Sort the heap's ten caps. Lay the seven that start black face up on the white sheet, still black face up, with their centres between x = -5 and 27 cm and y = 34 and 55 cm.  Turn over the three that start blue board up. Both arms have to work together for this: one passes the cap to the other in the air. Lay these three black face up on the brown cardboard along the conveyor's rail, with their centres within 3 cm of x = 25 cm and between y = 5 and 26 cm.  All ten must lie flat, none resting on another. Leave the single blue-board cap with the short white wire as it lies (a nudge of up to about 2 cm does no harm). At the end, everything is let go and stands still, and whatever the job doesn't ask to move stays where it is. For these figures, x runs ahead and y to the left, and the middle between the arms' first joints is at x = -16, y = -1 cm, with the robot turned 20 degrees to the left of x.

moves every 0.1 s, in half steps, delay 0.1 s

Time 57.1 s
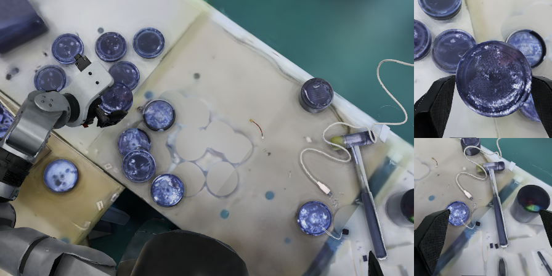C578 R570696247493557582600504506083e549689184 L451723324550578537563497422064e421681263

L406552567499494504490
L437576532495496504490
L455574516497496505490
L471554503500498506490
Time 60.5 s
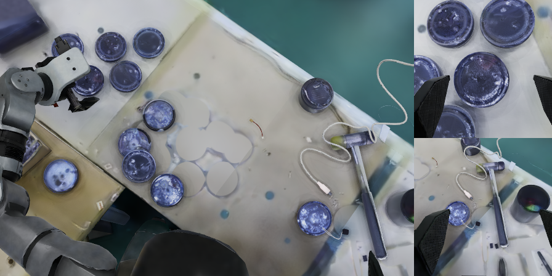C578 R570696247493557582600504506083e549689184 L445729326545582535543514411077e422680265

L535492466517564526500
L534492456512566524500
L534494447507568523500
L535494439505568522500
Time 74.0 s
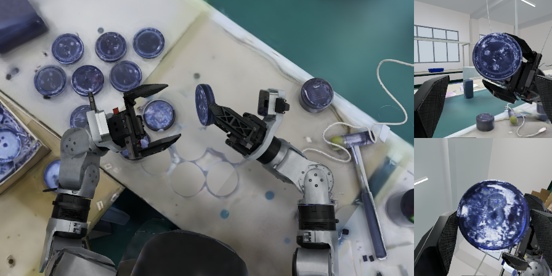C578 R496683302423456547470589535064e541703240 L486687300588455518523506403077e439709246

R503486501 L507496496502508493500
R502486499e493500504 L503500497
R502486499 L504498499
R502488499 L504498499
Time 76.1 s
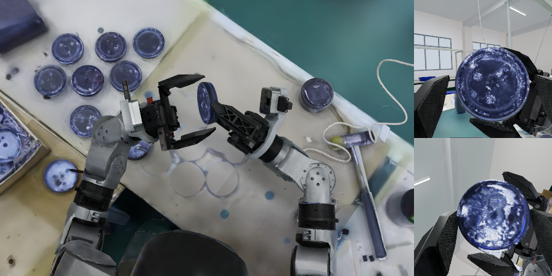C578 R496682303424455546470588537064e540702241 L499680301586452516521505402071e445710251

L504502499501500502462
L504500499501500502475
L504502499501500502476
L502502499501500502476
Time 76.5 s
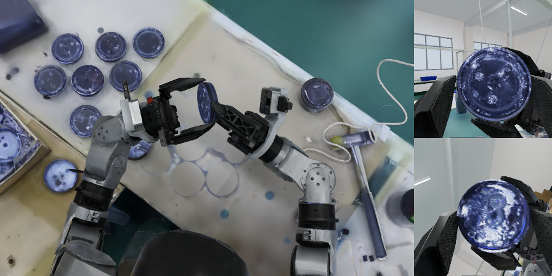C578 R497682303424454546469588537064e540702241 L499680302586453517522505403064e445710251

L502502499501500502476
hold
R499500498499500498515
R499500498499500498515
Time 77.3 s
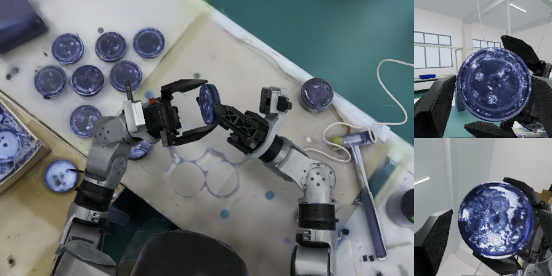C578 R497682302424454546469588537078e541703239 L500681301588454516521506402064e444710251

R561530466521518485500e522512457 L480516504497496503490
R561518468536528476500e516514451 L463534509492494509490
R553506475549538468500 L473554534481484525490
R548502481550542465500 L493562557472476538490
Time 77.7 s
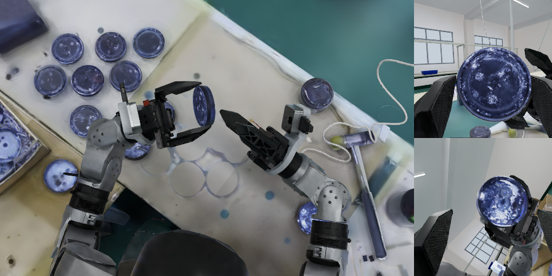C578 R508686296426454549488581557078e543705231 L496687304590463523526502403064e441709250

R543498484552544465500 L510574570465470549490
R542496487552544465500 L516578570462468552490
R540496487551544463500 L516580572462468552490
R539498486551544463500 L515582573460468554490
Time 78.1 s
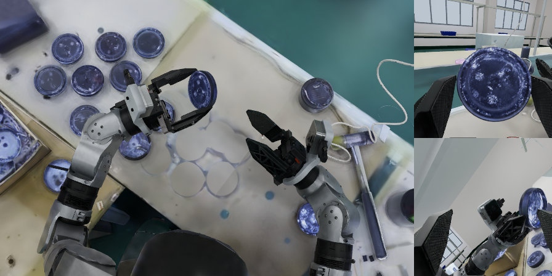C578 R515686293430453554518561577078e543707224 L499699317590498544544492410064e439706255

R539498486551544463500 L512584572460468554490
R539498484551544463500 L510586570460466554490
R537498484552544465500 L507588569460466554490
R537500484552544465500 L501594571457466557490
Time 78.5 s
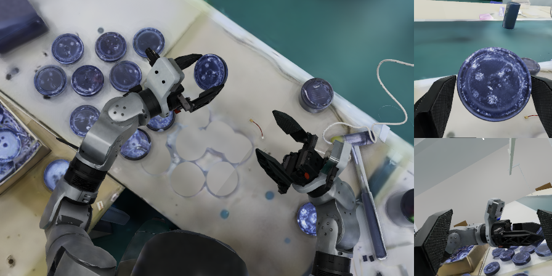C578 R521685291435448556547529583078e541708221 L502711329576534556562490422064e445702265

R537502484547544464500 L502594566457466556490
R537506484546542465500 L499594563459466555490e589456564
R531506486539536469500 L494596554463470549490e590454552
R526506490533532473500 L488596550468472546490
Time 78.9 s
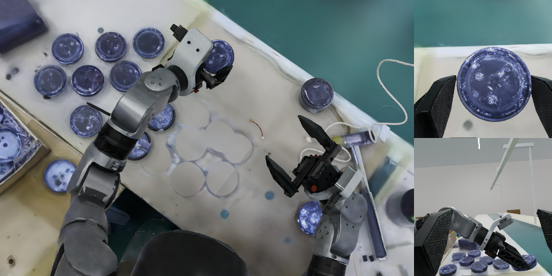C578 R527685289438444556567501575078e539709220 L506723339555562556575493434064e455696275

R518506490524524478500 L482590535479480534490
R512506492520518483500 L485584519486488523490
R507506496509510489500 L487560511495494512490
R502506499504506492500 L494538508500498506490
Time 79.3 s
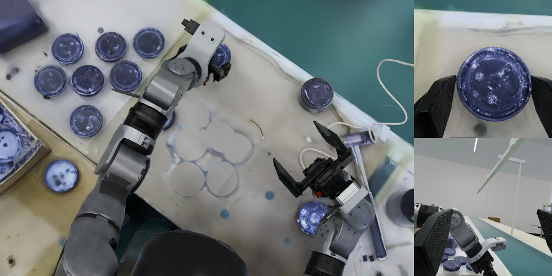C578 R530685287440442555574485565078e537710221 L503738343539575553582498442064e465690279

R498506501 L498514507
R498506501 L501504504
R496506499
R496506499
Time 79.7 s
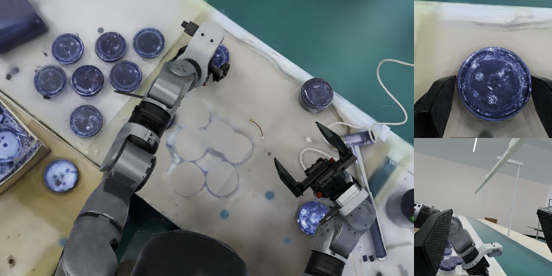C578 R530685288440443556575484565078e537710222 L503739344539574554582499443064e467689280

R497504499
hold
hold
hold
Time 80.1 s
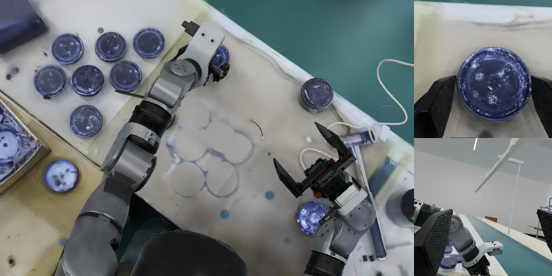C578 R530685287439444556574484565078e537710221 L503739344539575554582500442064e467689280

hold
hold
L499500498500500500514
L499500498500500500514
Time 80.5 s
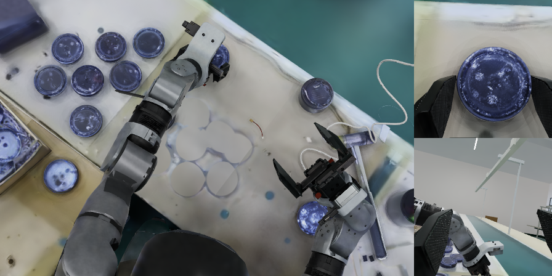C578 R530685287439444556574483565078e537710221 L503740343538576553582500442070e467689280

L500500500500500500512
L504492507
L502492508
L504494505
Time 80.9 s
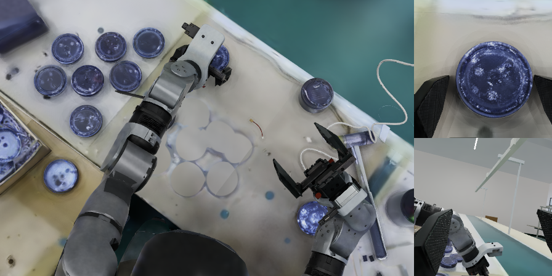C578 R530685287439444556574483565078e537710221 L503740343538576553582499442077e467689280

L501494504
L500466500
L497438499
L463438463499512498500
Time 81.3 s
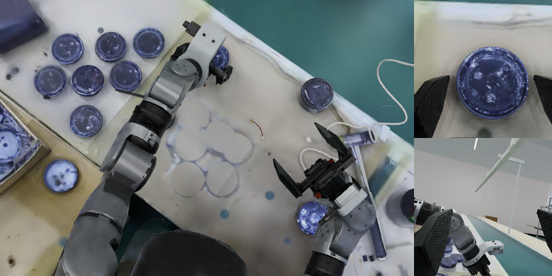C578 R530685287439444556574484565078e537710221 L503735344538575554581501441077e463691278

L432460425497522499500
L411476396499534498500
L424474385501540496500
L420480391501540496500
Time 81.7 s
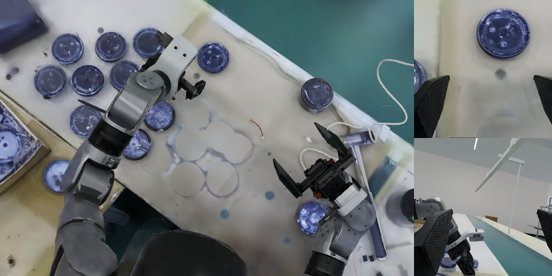C578 R530685287439444556574484565078e537710221 L486732329543577547572502430077e445696271

L423480396500536494500
L434478416504530492500
L443478432503526491500
L457478455504518492500
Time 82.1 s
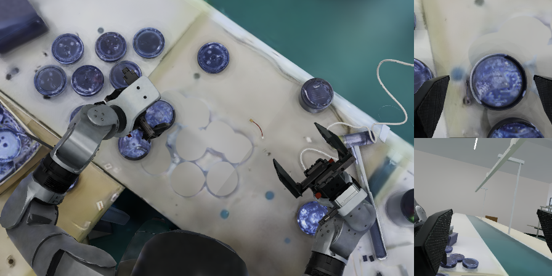C578 R530685287439444556574484565078e537710221 L472732310553577535555500416077e426695258

L463482470505512494500e468486458
L479484488505506494500e485496473
L484490501
L485494507
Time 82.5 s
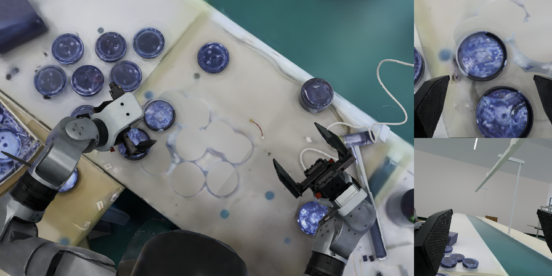C578 R530685287439444556574484565078e537710221 L470730307558575532550499413077e422693253

L487498504
L487500504501494502500
L487500504501494502500
L488502502
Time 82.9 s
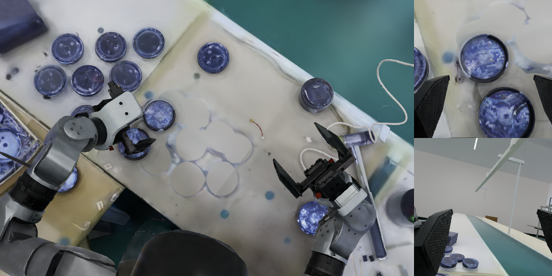C578 R530685287439444556574484565078e537710221 L469730307557575533551500414077e422693253

L492500502
L496500501
hold
hold
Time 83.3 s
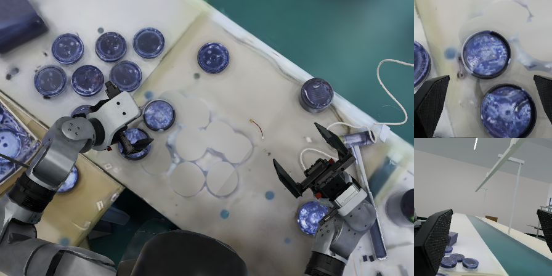C578 R530685287439444556574484565078e537710221 L469730307557575534551500414077e422694253

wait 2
L514518512
L529538526
L536552528
L534558521
L525546513
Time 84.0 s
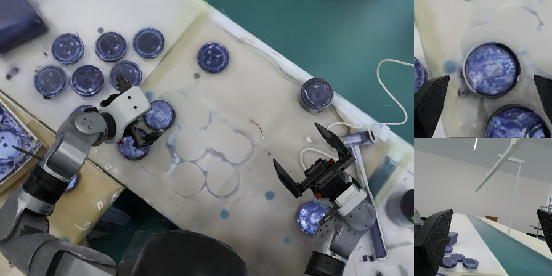C578 R530685287439444556574484565078e537710221 L474736312557574535552500415077e426696256

L520534510
L508520506
L505510503
hold
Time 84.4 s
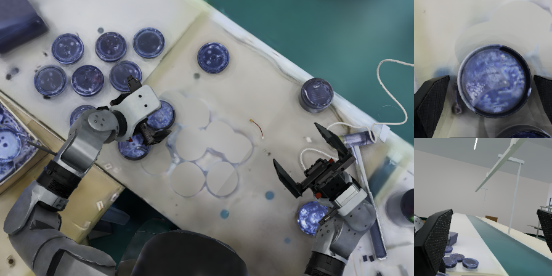C578 R530685287439444556574484565078e537710221 L476740313556575534552500415077e429698258

L504500499
L506500500499502498462
L506498500499502498462
L504500499499500498475
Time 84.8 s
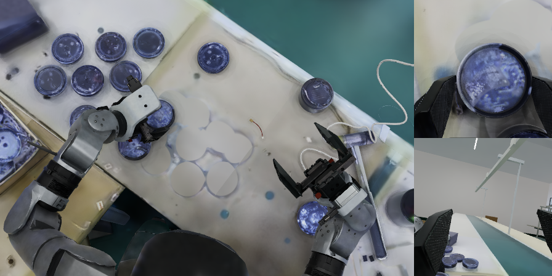C578 R530685287439444556574484565078e537710221 L476740313556575534552500415064e429698258

L504500499500500500476
L504500499500500500476
L501500497500500500476
hold
hold
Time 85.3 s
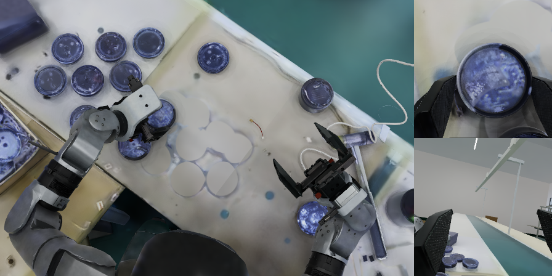C578 R530685287439444556574484565078e537710221 L476740313557575534552500414064e429698258

hold
hold
L502470499497500497490
L506438498496502495490
R498500501 L530416489482506476490
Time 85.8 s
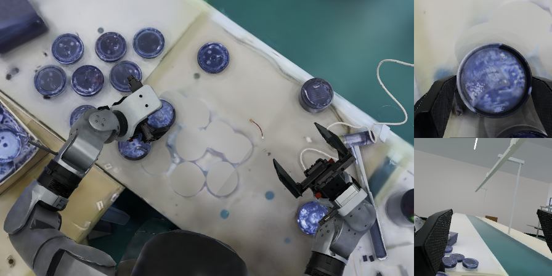C578 R530685287439444556574484565078e537710221 L477734313558575533551498414064e430697260

R500500500 L552410479468510460490
R500500500 L566416471457512449490
R500500500 L566422469452512446490
R498502501 L568426468449512445490
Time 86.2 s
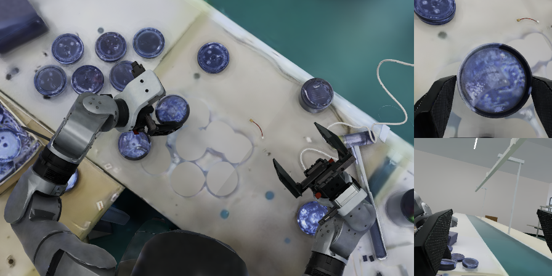C578 R530685287439444556574484565078e538710221 L487722309576563515542470414064e432695265

Re511496496 L568424468450512442490
Re513496496 L568422468450512442490
L568420470450512442490
L568416470450514442490
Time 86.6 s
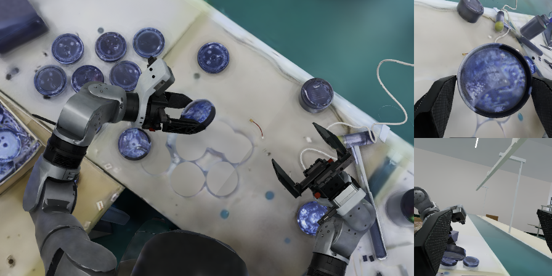C578 R529686287438444556574483565078e539709221 L499709304593536495521436426064e438696269

L566416471452514442490
L566416471452514442490
L564414471452514442490
L563416474453514443490
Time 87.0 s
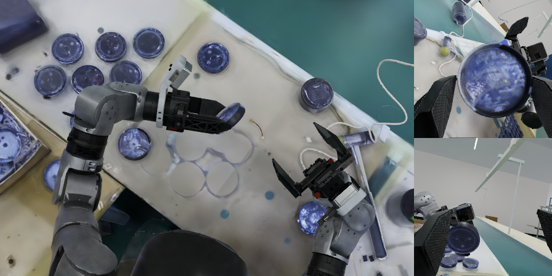C578 R529685287439444556574484565078e539709221 L513694299598495482487415449064e450700271

L559418475455514445490
L552426478462514451490
R501500502498498501500 L544436480468512458490
L535448485475510468490
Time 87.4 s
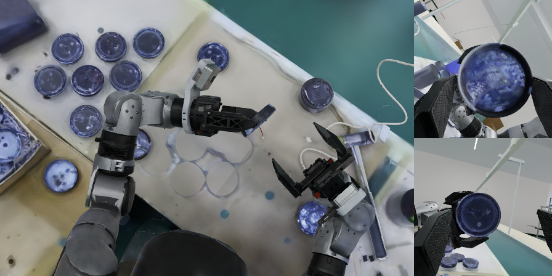C578 R529686287439444556574484565078e539709221 L522683296592465482461413471064e460702270

L529456487481508472490e522500497
L516470491491506484490e505498503
L510482491497506490490
L506490492499506496490
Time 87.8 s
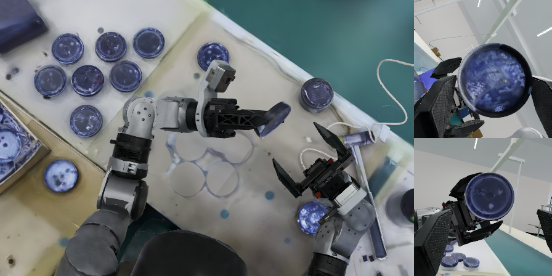C578 R529686288439444556574484565078e539709221 L524680295589457483454415476064e463702269

L504492492
L502490493499504496490
L502490493501504496490
L502492493
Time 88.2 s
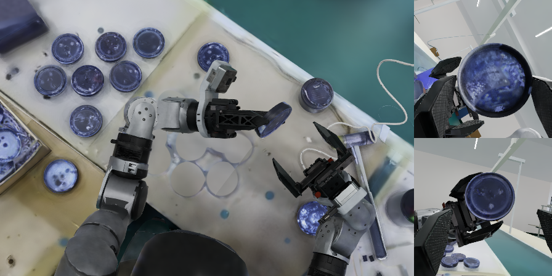C578 R529686288439444556574484565078e539709221 L524679295588456482453415477064e463702269

L503494495
L499496498
hold
hold
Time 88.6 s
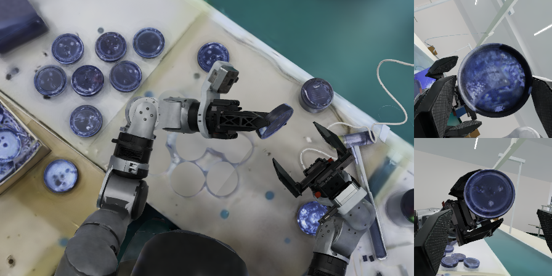C578 R529686288439444556574484566078e539709221 L524679294588455481452415477064e463702269

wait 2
R483490512
R464478526
R454470533
R454470533499498498500
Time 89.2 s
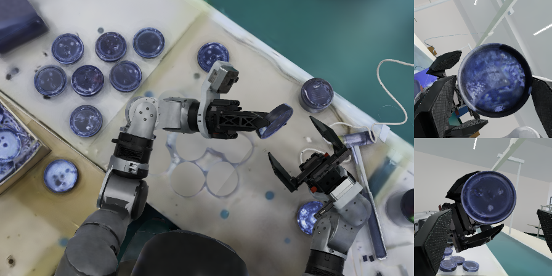C578 R526682291439444556574485565078e539709222 L524679294588455481452415477064e463702269

R464478524
R472484517
R484490509
R491494505
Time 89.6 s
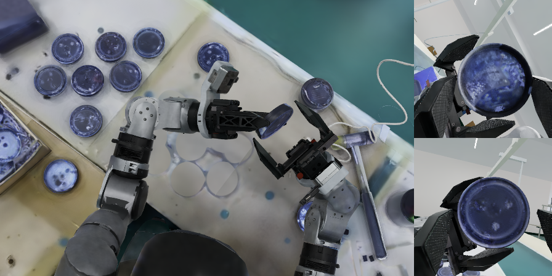C578 R521679295438445556574485566078e538709225 L524679294588455481452415477064e463702269

R494498502
R496498499
R496498499500498500462
R496498499500498500462
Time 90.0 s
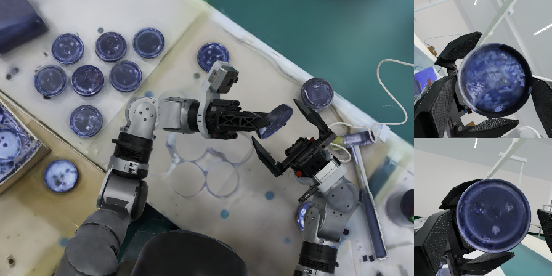C578 R521679295438445556574485566065e538709225 L524679294588455481452415477064e463702269

R496500499500500500475
R498500501502500499477
R498500501500500500477
R498500501500500500477
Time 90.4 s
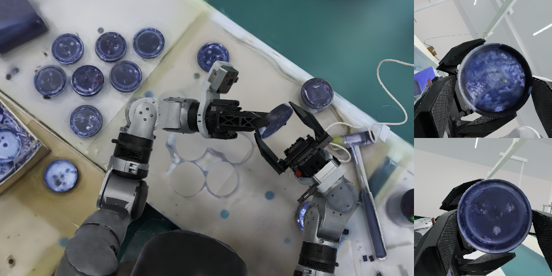C578 R521679295438445556574484566065e538709225 L524678294587455481452415477064e463702269

hold
hold
hold
hold
L502502499500500500515
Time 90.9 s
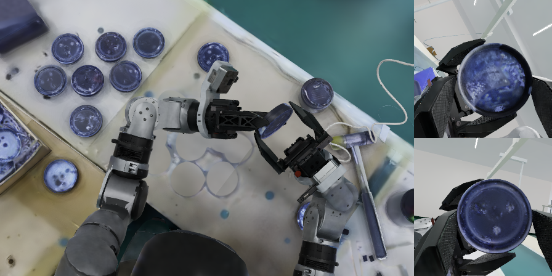C578 R521679295438445556574484566065e537709225 L524678294587455481452416477064e463702269

L502502499500500500515
L502502499500500500512
R504498499
R518518492496504499490 L473516508501500502500
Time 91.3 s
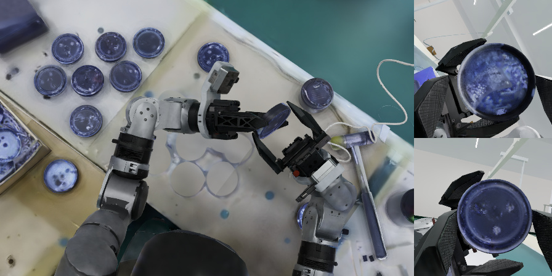C578 R520679295438445556573485566065e537709224 L524678294587455481451416477077e461702269

R533538484489508497490 L447530512
R535556499470522497490 L428554525516498518500
R529560520455532495490 L424566530532496530500
R515562535445536492490 L427576533545494544500
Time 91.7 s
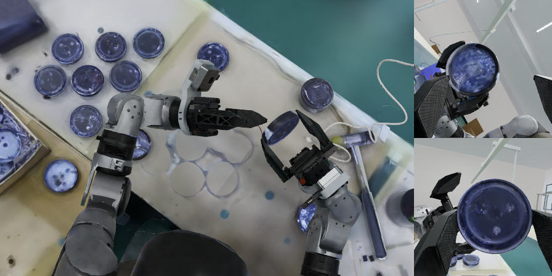C578 R525688295445455570580494559065e538710219 L513686298591465479459414469077e453700271

R510564539443536491490 L431572528550496547500
R511568541441538491490 L428570525553494548500
R513572540439538492490 L424570524553494548500
R514574538439538492490 L416566518555494548500
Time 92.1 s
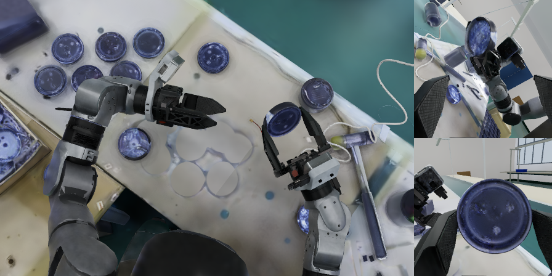C578 R527699302462486591592508539065e538710215 L501699302597499476485419444077e441694273

R515576535438538490490 L411566515555494550500
R515574533438538490490 L403564512557494549500
R515576533437540493490 L400562508557496549500e429470460
R515578529437540493490 L399560505559494548500e428468449
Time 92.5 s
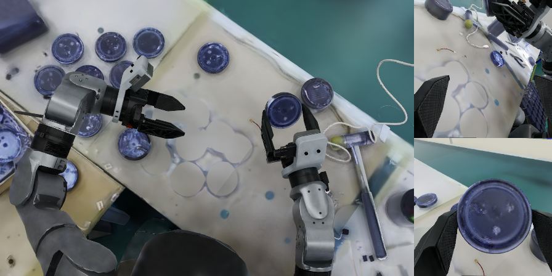C578 R530711310487525596599513510065e535709223 L482714302590540485512443419077e428689266

R517582528434540491490 L399556500561494546500
R519584526434538491490 L409548491559496540500
R522586523434538491490 L406540496562496543500
R522588516441534491490 L418532499557496541500
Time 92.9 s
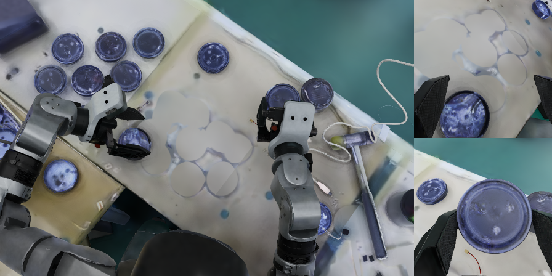C578 R532721315507553584599509486065e530707235 L468725297579562498523468408077e419686256

R519588513448530493490 L429524501551496536500
R514586506463522495490 L445512507542498527500
R509580503475514495490 L454508506536498522500
R505558503491506497490 L469498514526498515500
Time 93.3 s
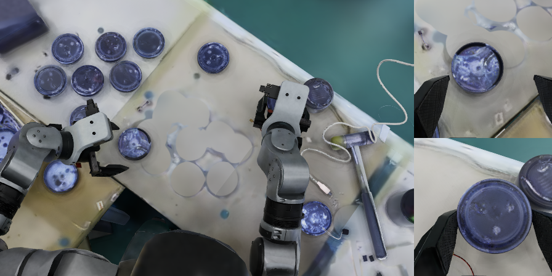C578 R535736316520572567596501471065e525703244 L459731294568572513527491404077e414683247

R502536506 L479494515516498510500
R498514507 L486492517508498506500
R497506503 L485494513506498506500
R497500503 L485496513506496505500
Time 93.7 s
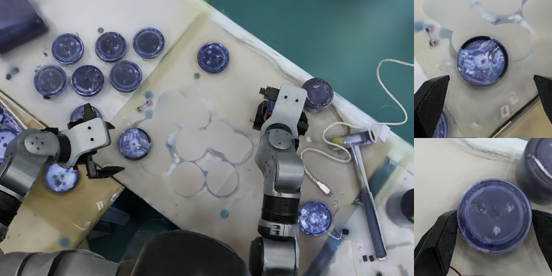C578 R535741317521573565595501469065e525703244 L458730294566573516527497404077e414682245

R497498503 L485496511506496505500
R499496503 L488496508504498505500
R499496503 L491498505
R497496503 L495500504
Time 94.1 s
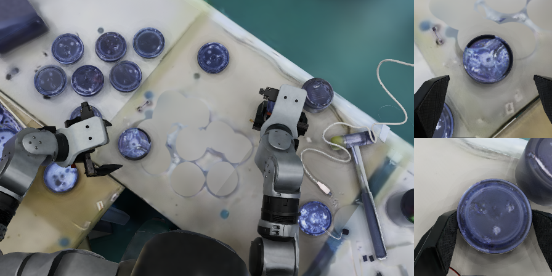C578 R535741317521573566595500470065e525704244 L456730295565574518527499404077e414682245

R499498503
hold
hold
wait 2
R501498502500500500515 L516520505
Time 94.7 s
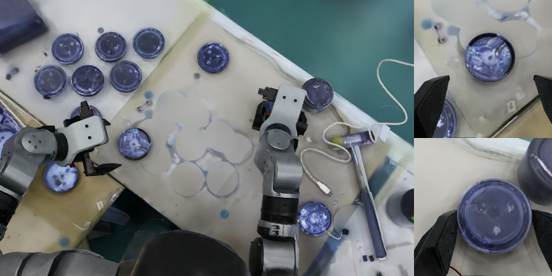C578 R535741317521572566595500470065e525703244 L456730296564574518528499404077e414683246

R501498502500500500515 L534538508
R499474498500500500512 L544552505
R498452492 L539558498
R499440490 L529546497
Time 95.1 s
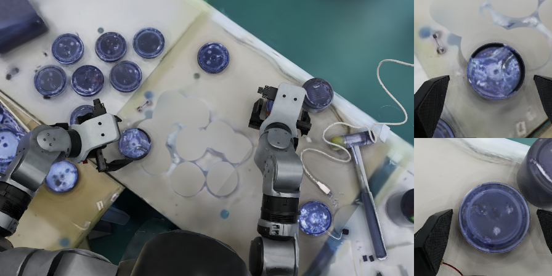C578 R535735317522572566595499470078e524703245 L463737299565574519528501404077e417687248

R493444492 L522536495
R494468494 L511522495
R494488495 L508512493
R494500495 L505506494
